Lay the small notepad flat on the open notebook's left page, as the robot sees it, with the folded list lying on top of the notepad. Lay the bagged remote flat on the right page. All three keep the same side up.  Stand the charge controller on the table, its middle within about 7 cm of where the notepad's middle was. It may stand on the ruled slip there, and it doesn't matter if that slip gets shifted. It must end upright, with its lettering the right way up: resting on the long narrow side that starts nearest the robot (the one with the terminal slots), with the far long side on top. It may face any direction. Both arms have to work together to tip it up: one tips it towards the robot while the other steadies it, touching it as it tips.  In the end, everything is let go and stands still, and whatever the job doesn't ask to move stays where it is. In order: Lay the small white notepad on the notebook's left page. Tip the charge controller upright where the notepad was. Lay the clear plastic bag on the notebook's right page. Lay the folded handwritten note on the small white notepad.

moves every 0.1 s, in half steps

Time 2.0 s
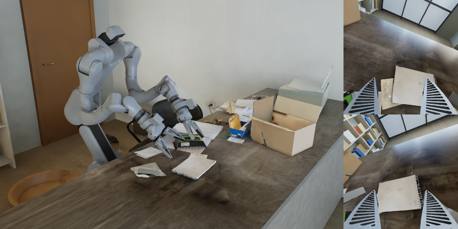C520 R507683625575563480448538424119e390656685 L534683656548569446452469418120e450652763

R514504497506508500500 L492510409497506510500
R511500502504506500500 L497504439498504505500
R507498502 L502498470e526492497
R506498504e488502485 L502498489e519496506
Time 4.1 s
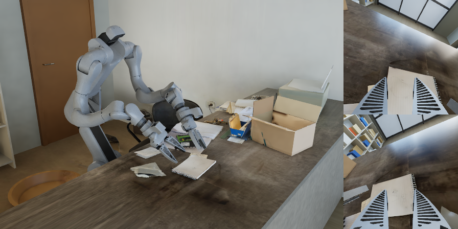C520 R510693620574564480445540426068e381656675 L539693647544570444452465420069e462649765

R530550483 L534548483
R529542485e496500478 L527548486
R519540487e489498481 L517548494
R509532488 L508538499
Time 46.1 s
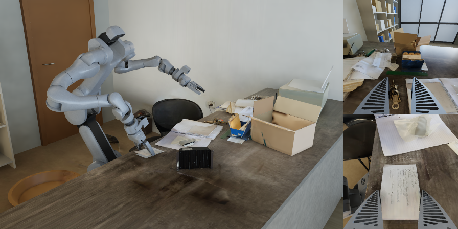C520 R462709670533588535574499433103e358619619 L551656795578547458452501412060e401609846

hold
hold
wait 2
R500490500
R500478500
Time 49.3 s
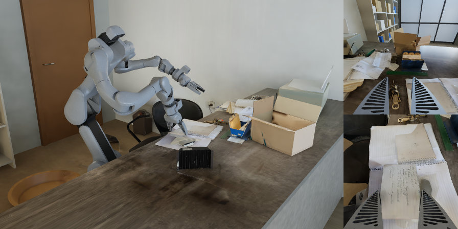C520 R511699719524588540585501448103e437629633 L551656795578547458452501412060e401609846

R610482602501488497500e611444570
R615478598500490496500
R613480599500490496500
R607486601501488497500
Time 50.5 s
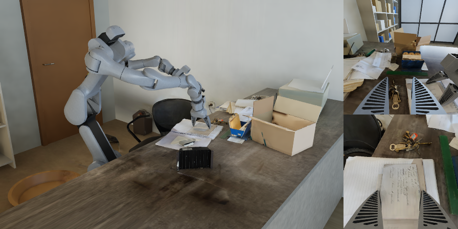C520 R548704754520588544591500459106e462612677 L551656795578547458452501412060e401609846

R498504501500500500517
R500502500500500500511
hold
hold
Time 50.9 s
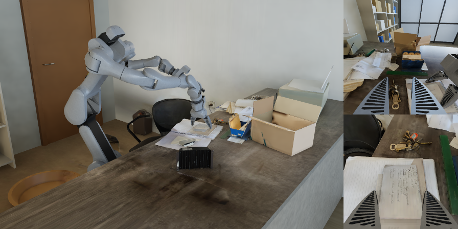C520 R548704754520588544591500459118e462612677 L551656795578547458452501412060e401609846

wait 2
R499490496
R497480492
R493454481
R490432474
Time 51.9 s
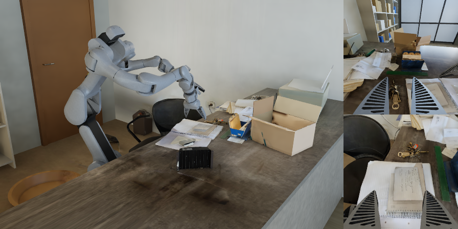C520 R535684747524583550591499459118e459614652 L551656795578547458452501412060e401609846

R406462458513500495500
R409466461514500497500
R434476471510502498500
R456488478
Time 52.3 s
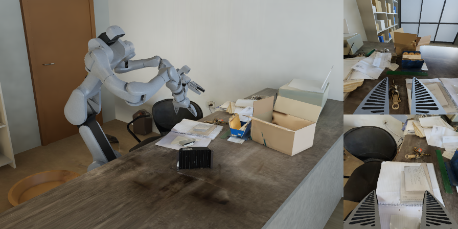C520 R521677741526578556591499459118e449620637 L551656795578547458452501412060e401609846

R477496489e487494475
R492498495e498488482
R505494496
R504492499
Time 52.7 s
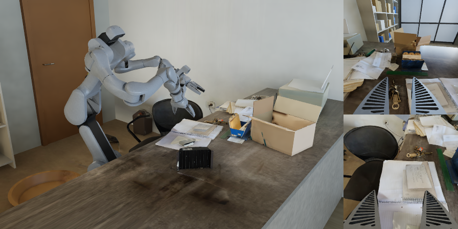C520 R519677740526578556591500459118e447620635 L551656795578547458452501412060e401609846

R500496500
R502496499
R502496499
hold
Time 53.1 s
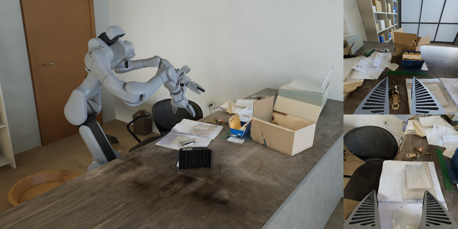C520 R519677740526578556591500459118e448620635 L551656795578547458452501412060e401609846

hold
hold
hold
hold
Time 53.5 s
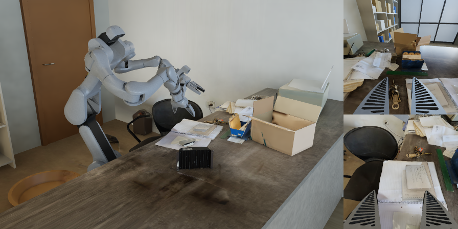C520 R519677740526578556591500459118e448620635 L551656795578547458452501412060e401609846

hold
hold
hold
hold
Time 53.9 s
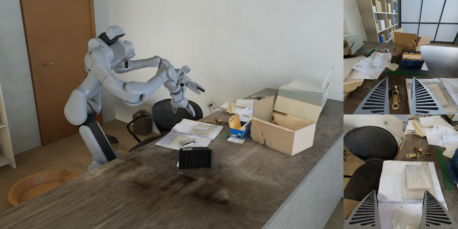C520 R519677740526578556591500459118e448620635 L551656795578547458452501412060e401609846

hold
hold
hold
hold
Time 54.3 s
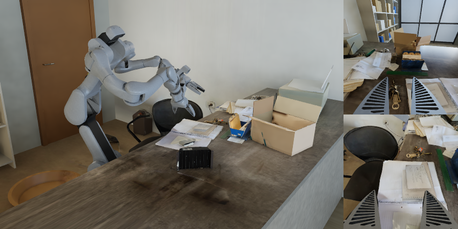C520 R519677740526578556591500459118e448620635 L551656795578547458452501412060e401609846

done
